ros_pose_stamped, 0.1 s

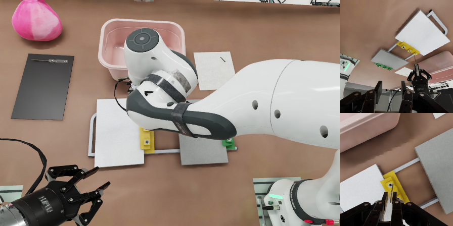R 324 -17 134, 1 -3 -100, -45 -89 2, 10. L 65 97 318, 46 -58 -67, 78 62 0, 38. Camera 10 -9 859, 37 -11 -92, -4 -99 10
right_pose: {position: {x: 0.3240, y: -0.0173, z: 0.1343}, orientation: {x: 0.973, y: -0.229, z: 0.009, w: 0.015}}
right_gripper: {position: 0.0101}
left_pose: {position: {x: 0.0653, y: 0.0969, z: 0.3178}, orientation: {x: 0.397, y: 0.823, z: -0.176, w: 0.367}}
left_gripper: {position: 0.0376}

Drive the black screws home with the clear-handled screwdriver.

right_pose: {position: {x: 0.3231, y: -0.0125, z: 0.1536}, orientation: {x: 0.998, y: 0.062, z: 0.002, w: 0.004}}
right_gripper: {position: 0.0000}
left_pose: {position: {x: 0.0652, y: 0.0969, z: 0.3177}, orientation: {x: 0.397, y: 0.822, z: -0.177, w: 0.367}}
left_gripper: {position: 0.0382}
